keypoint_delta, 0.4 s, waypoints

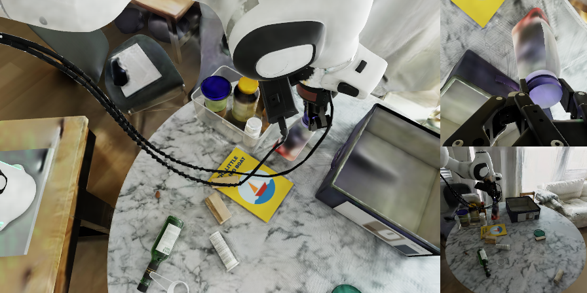R 209 454 302, 23 97 4, -10 -2 100, 38. Camera 661, 0 89 45, 100 0 0

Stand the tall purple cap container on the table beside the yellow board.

R512519507503497533511499457
